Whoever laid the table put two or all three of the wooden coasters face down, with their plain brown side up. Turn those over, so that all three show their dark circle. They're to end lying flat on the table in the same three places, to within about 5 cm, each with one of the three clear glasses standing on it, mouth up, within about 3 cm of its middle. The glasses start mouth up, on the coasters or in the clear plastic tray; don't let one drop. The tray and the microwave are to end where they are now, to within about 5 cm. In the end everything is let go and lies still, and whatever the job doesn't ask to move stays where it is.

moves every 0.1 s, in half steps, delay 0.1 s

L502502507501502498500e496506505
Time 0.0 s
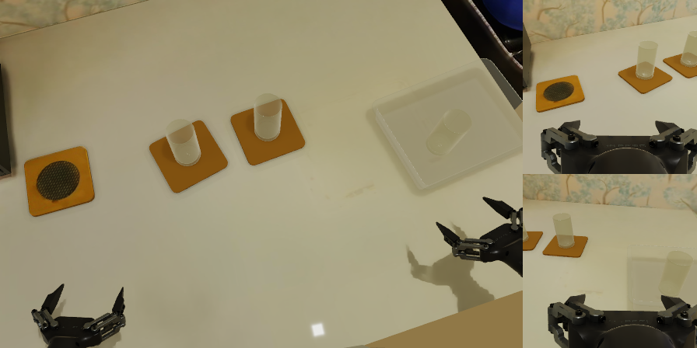C568 R598701315463556574589498546103e626659169 L432705282501558581600503496104e479673146

L509510529505506495500e486524521
L517522559509512490500e471546544
L528532586512518487500e457562567
L536532611512522487500e444572591
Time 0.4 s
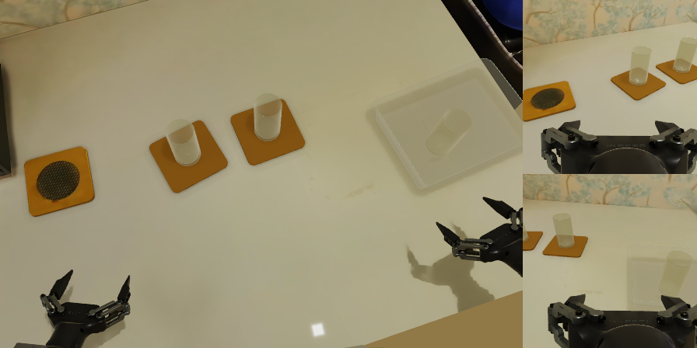C568 R598701315463556574589498546103e626659169 L436708293511553584599498488104e473680154

L546532629512528487500e435572611
L551526640513532489500e428566628
L553524641510534492500e425552637
L552518636505536497500e422538642
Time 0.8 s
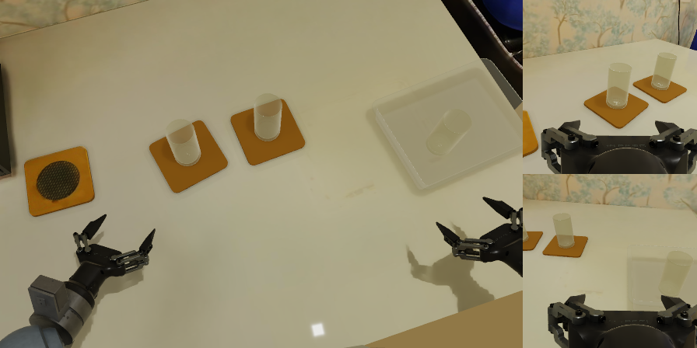C568 R598701315463556574589498546103e626659169 L445713317532545584595493468104e462691174

L542510628503536503500e424520643
L530504612502532507500e431504632
L518504594500526508500e440492614
L509502575498520508500e450486594
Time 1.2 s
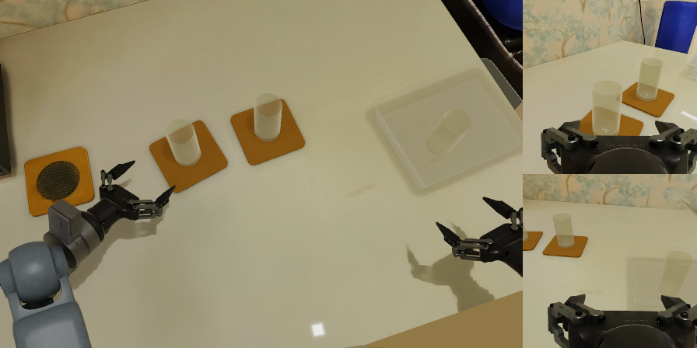C568 R598701315463556574589498546103e626659169 L455714344551544573583498444104e446695203

L500502552498514508500e463484569
L498504529498508506500e479488540
L499504510e491496516
hold
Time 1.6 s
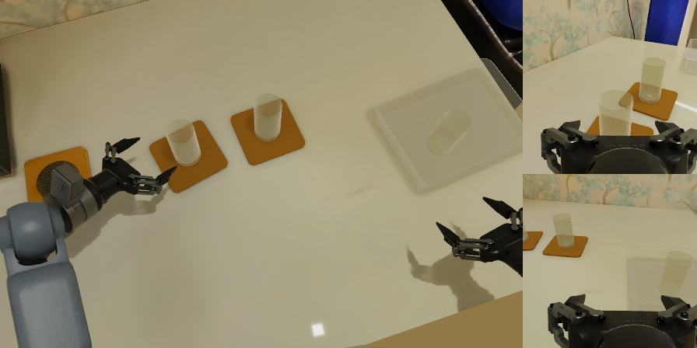C568 R598701315463556574589498546103e626659169 L455714351554547570579500438104e440693214

hold
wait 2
L514514516498500499486
L530526535500500500486
L540532544500500500490
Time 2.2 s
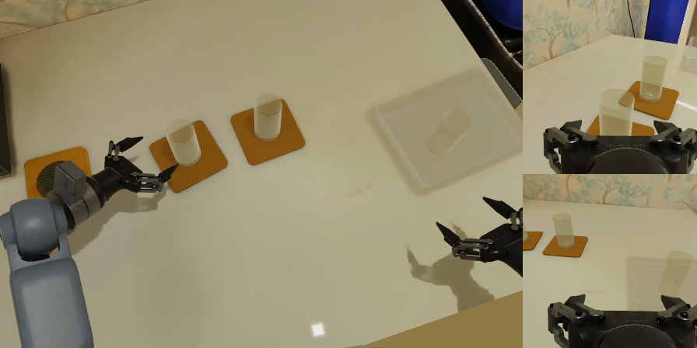C568 R598701315463556574589498546103e626659169 L457716355554547569579500438092e442693217

L536532543
L532526542
L531526539
L521520529
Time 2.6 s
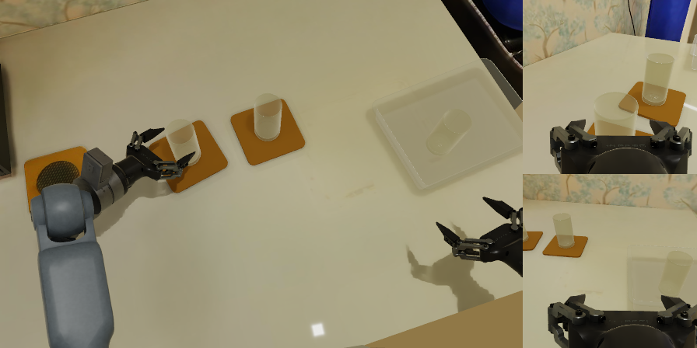C568 R598701315463556574589498546103e626659169 L465722363554547569579500438090e445695223

L514514518
L506508510500500500460
L503502505501500498460
L499500502500500500471
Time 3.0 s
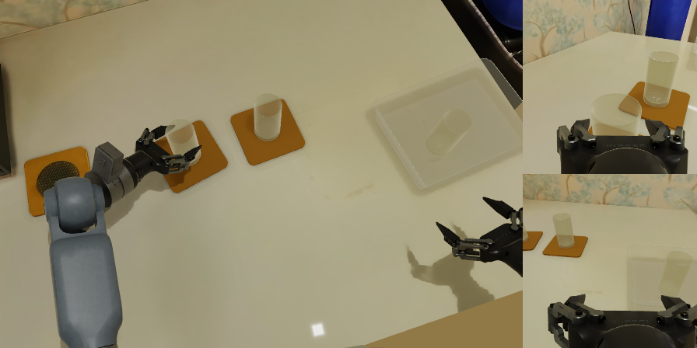C568 R598701315463556574589498546103e626659169 L466724366555547569578500438061e447695226

L500500500500500500489
L500500500500500500489
L500500500500500500489
L500482500
L498464499
L484434500
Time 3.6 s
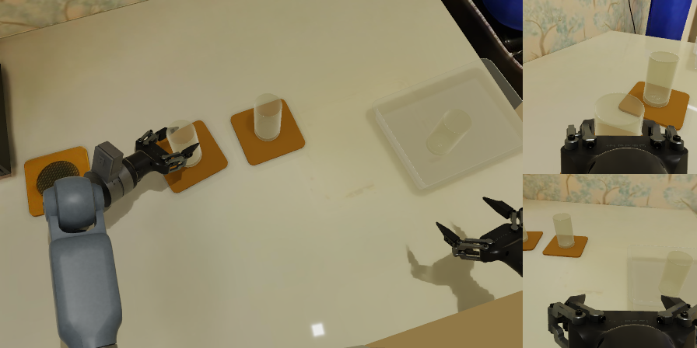C568 R598701315463556574589498546103e626659169 L466722365555548568578499438062e445694226

L469414500
L455414498
L452424495
L468456497
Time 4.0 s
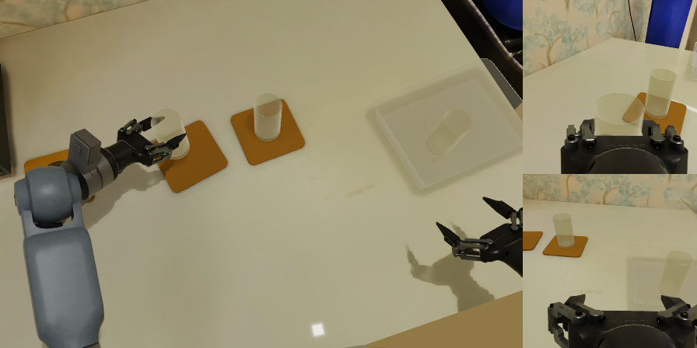C568 R598701315463556574589498546103e626659169 L459708364555548568578499438062e441692227

L489480503
L504496499
L504496499
L504496499
L502496501
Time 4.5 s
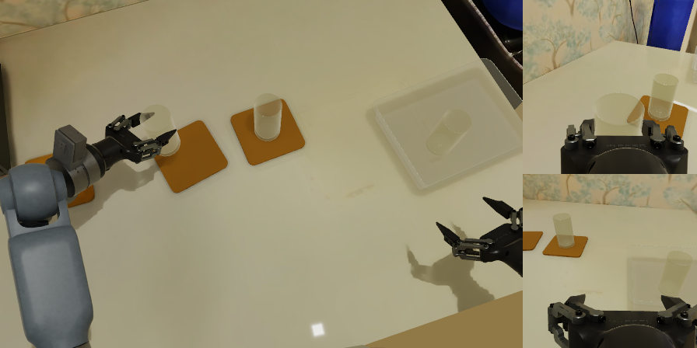C568 R598701315463556574589498546103e626659169 L457706364554548569579500438062e439691227

hold
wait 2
L465504501501490498490e500502492
L376514497501468498490e499504473
L271530481500444500490e498506454
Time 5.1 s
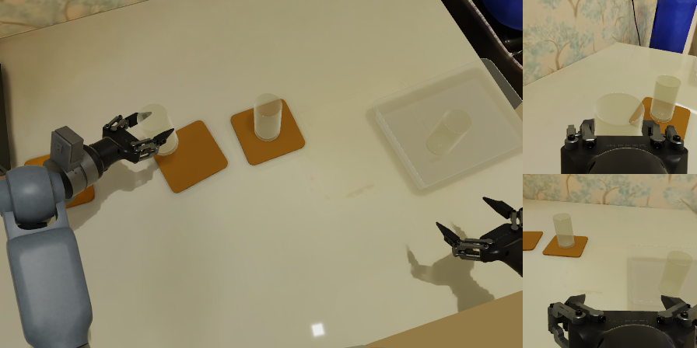C568 R598701315463556574589498546103e626659169 L448706364548546574584499446062e439691224

L215540451498432499490e495504443
L233538429498438499490e496502447
L322528439498458501490e497502464
L427514472499482502490e500500484
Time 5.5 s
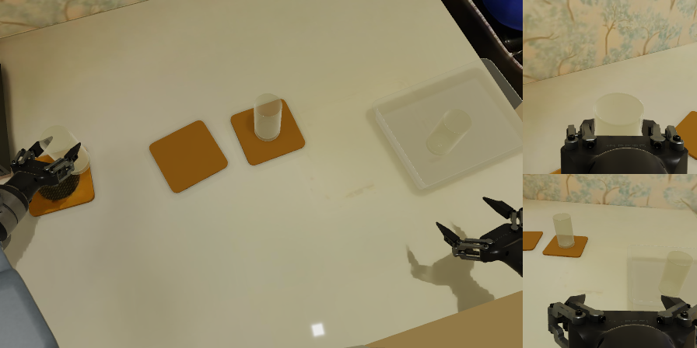C568 R598701315463556574589498546103e626659169 L397712353514547587599500484062e439692216

L488504492
hold
hold
L496500501
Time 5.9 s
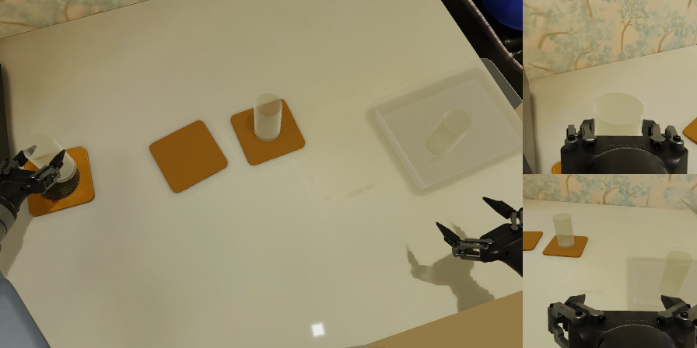C568 R598701315463556574589498546103e626659169 L396713352513547587599500486062e438692214

L496500501
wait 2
L484516498
L471534494
L471542492
L479540494
L488532497
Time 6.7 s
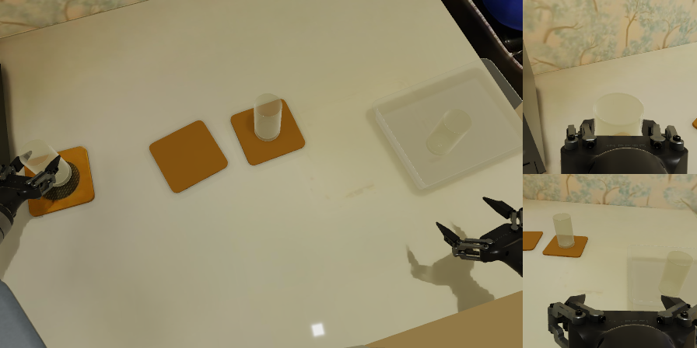C568 R598701315463556574589498546103e626659169 L391720351512547588599500486062e438691215

L496528499
L500518500
L502512501
L501506502498502499529
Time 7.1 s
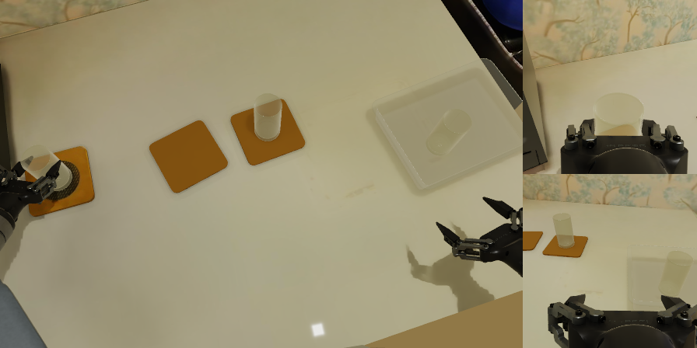C568 R598701315463556574589498546103e626659169 L390724351512547587599500486062e438691215

L503502503500502500529
L502502501500500500522
L503506497498500499506
L503506497
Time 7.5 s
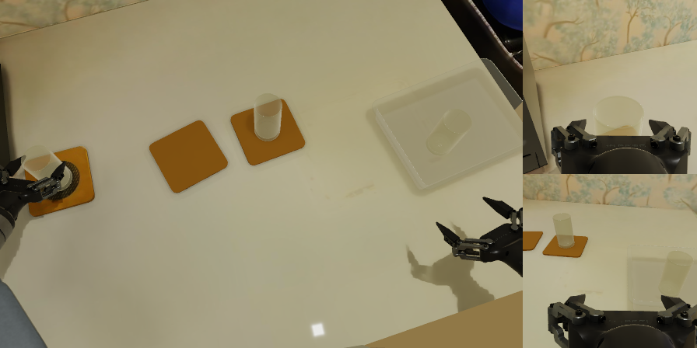C568 R598701315463556574589498546103e626659169 L390724351513547587599500486089e438691215

hold
hold
L500492485
L497482472
L491460458
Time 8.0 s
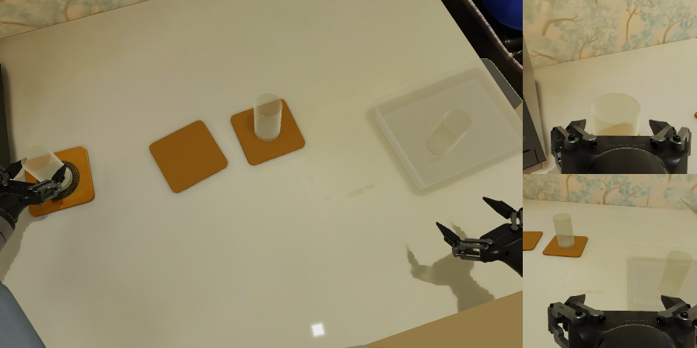C568 R598701315463556574589498546103e626659169 L390723349513548587599500485089e437691212

L489446449
L489432447
L491428450
L493426457
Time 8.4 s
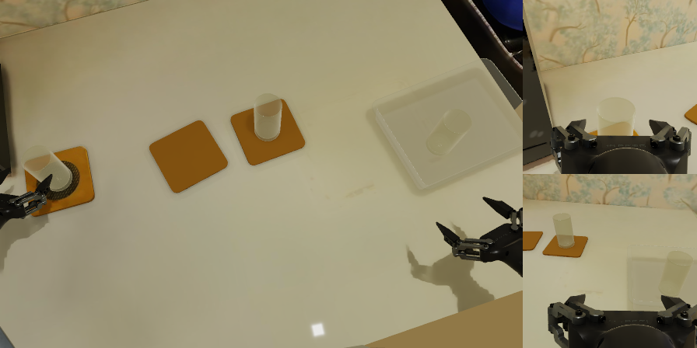C568 R598701315463556574589498546103e626659169 L388711338513548587599499486089e436690205

L495428459
L498456477
L498484493
hold
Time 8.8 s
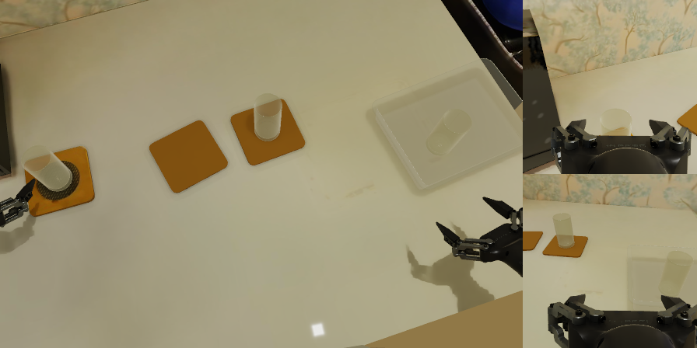C568 R598701315463556574589498546103e626659169 L387702333513547587599500486089e434688200

hold
R497502503e501506504
R485508517501498504500e502520517
R468516533503496511500e503542534
R451526549504492516500e502560552
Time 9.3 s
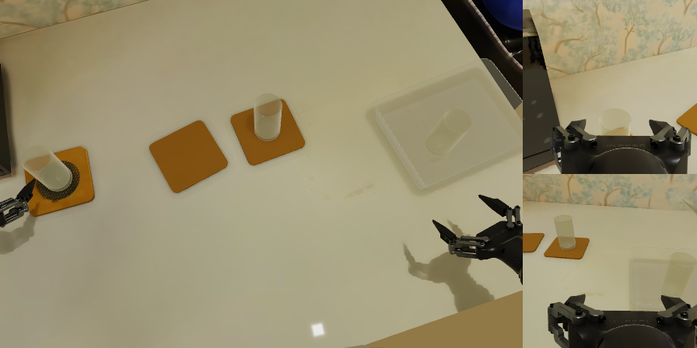C568 R596702318461555574588499547103e626662172 L387702333513547587599500486089e434688200

R433532563503488519500e503574573
R415532576503486519500e502582592
R398530584504482518500e500582608
R381526588504476518500e500578622
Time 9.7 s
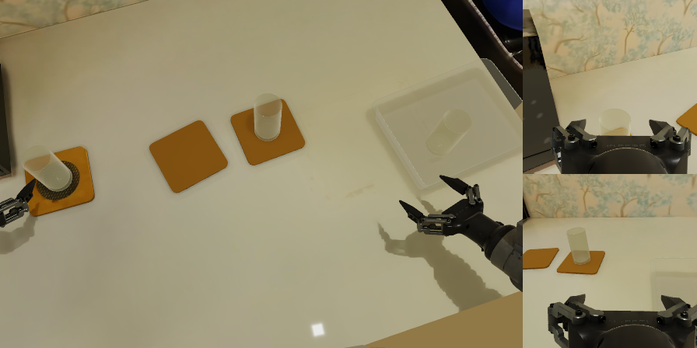C568 R577709333445546570582510557103e626678191 L387702333513547587599500486089e434688200

R372522590505474514500e498568636
R368518588506472508500e496556644
R370512583505470504500e496542650
R379510579505470497500e496526652
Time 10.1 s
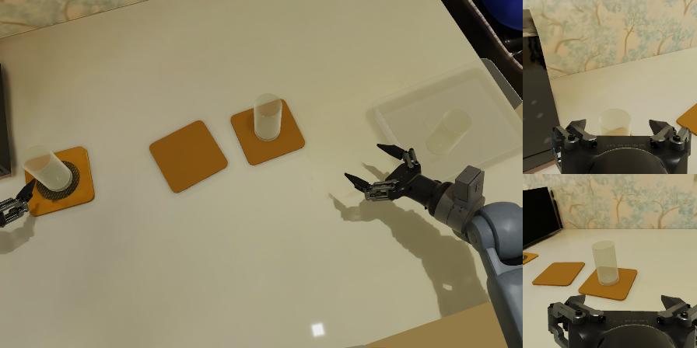C568 R549712351429539558567513573103e626689218 L387702333513547587599500486089e434688200

R393508574506472491500e495510648
R411506569505476489500e494498635
R429504564506480487500e494488621
R447504556506482485500e496482605
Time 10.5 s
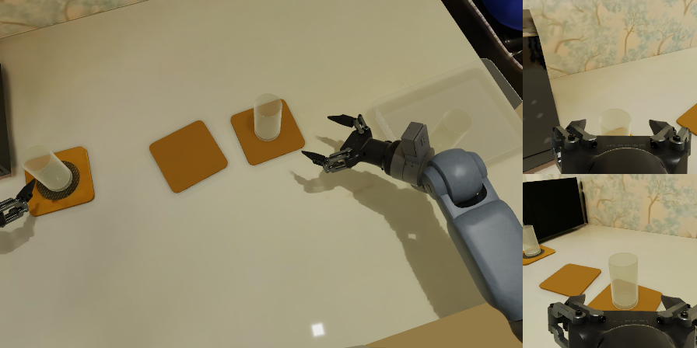C568 R530713364422542547553506584103e625691245 L387702333513547587599500486089e434688200

R465504546504486486500e498480584
R480504536503492490500e498482560
R490504522502496492500e499488533
R497504510e500494515
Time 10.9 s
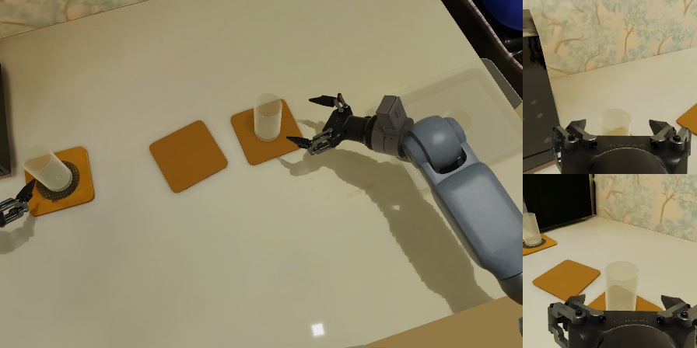C568 R524713371422547542547500588103e624688259 L387702333513547587599500486089e434688200

hold
hold
hold
hold
R482514512500500500487
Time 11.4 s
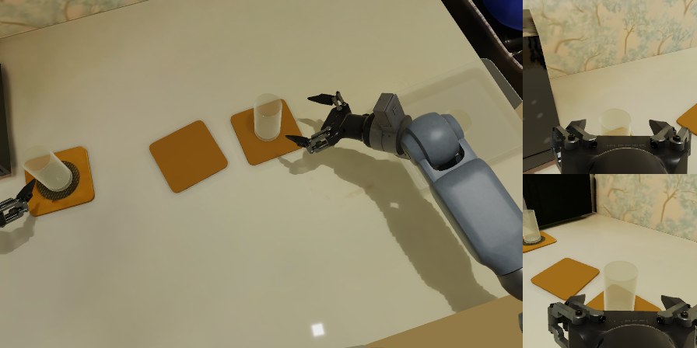C568 R524713372423547542547499588103e623688261 L387702333513547587599500486089e434688200

R463526523500500500487
R449530526499500502491
R451530528
R453530527
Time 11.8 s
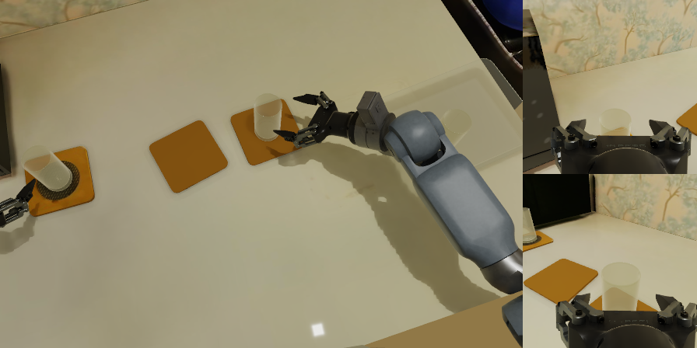C568 R515719377422547542547499588091e617689265 L387702333513547587599500486089e434688200

R456528523
R468520518
R480514513
R490508508500500500460
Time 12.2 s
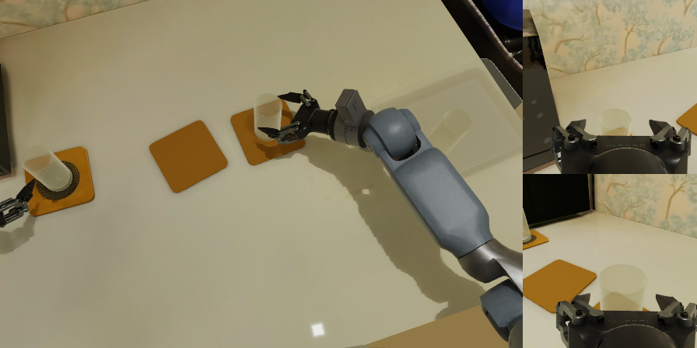C568 R509723381422547542547499588091e611690269 L387702333513547587599500486089e434688200

R496502501500500500460
R498500499500500500470e505496505
R498500499500500500488
R498500499500498500489
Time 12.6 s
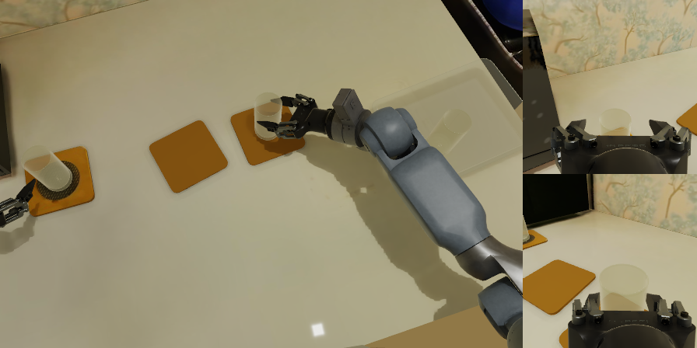C568 R508724381422547542548500588062e610689270 L387702333513547587599500486089e434688200

R500500500500498500489
R500500500500500500489
R501482498
R501464498
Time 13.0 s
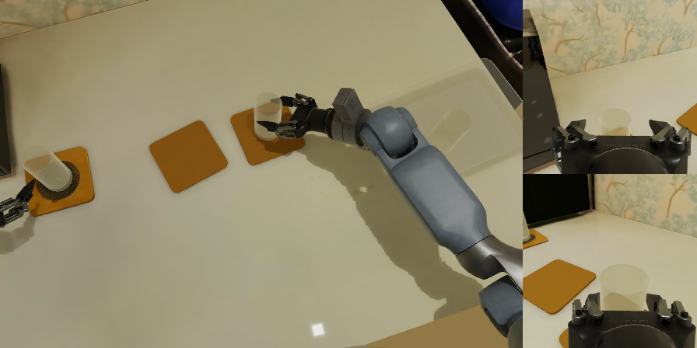C568 R508723381423548542547500588062e611689270 L387702333513547587599500486089e434688200

R497434487
R497414474
R496414462
R496424453
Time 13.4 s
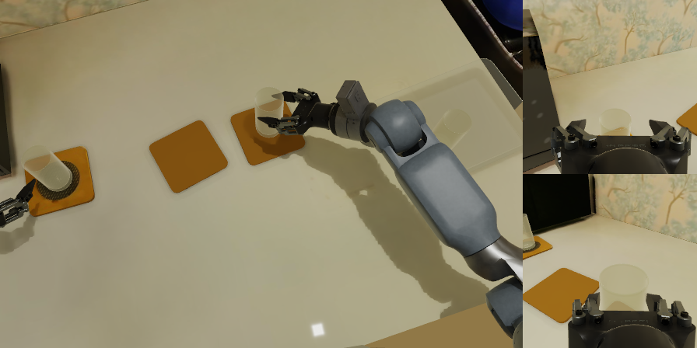C568 R509710376423548542548500588062e614688269 L387702333513547587599500486089e434688200

R496456468
R497478489e515494500
R500496500e511492505
R500494500
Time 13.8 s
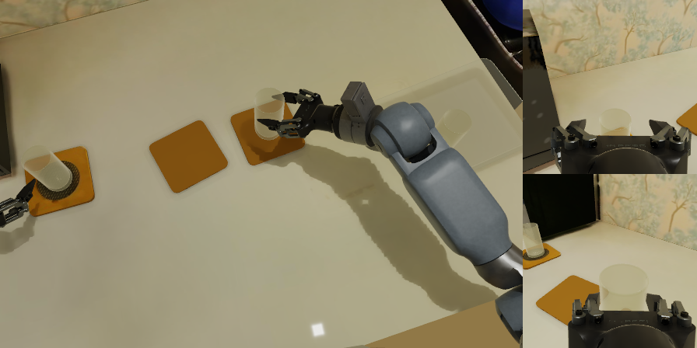C568 R509706372423548542548500588062e617688267 L387702333513547587599500486089e434688200

R498490501
R498492501
R498492501
R498494499
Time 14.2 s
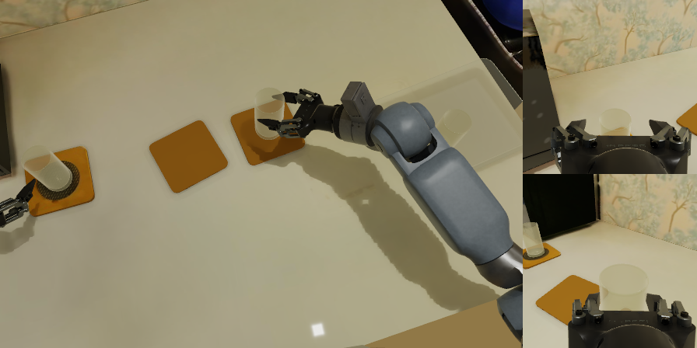C568 R508705372422547542547500588062e617688267 L387702333513547587599500486089e434688200

hold
hold
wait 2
R500504492502500499490e511496497
R501512465505500497490e538490483
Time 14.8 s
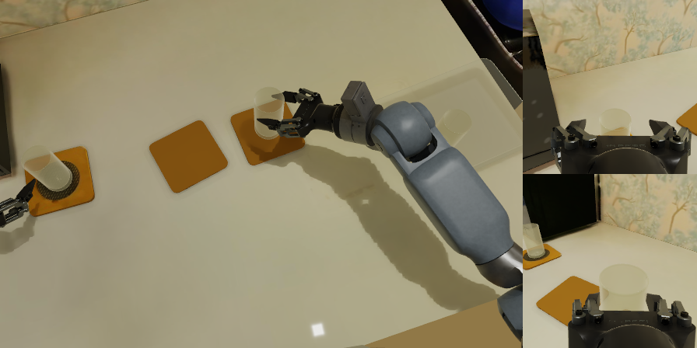C568 R508704372423547542547499588062e620687266 L387702333513547587599500486089e434688200

R500526423505498497490e567480466
R497540387e585470455
R500542371498498501490e585462453
R502538380493498502490e573462460
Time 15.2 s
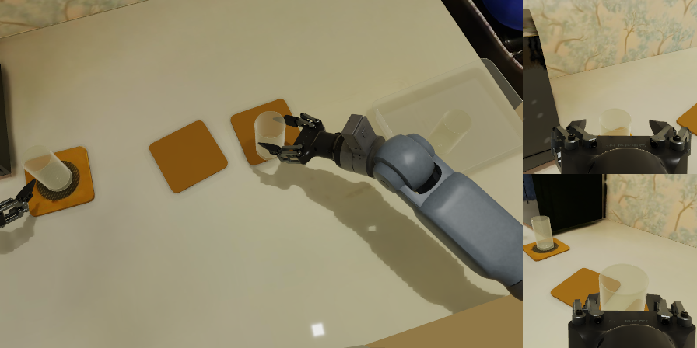C568 R509710354423546544548497588062e632682260 L387702333513547587599500486089e434688200

R502528416494498500490e546472475
R500510463e517488490
R499502489
hold
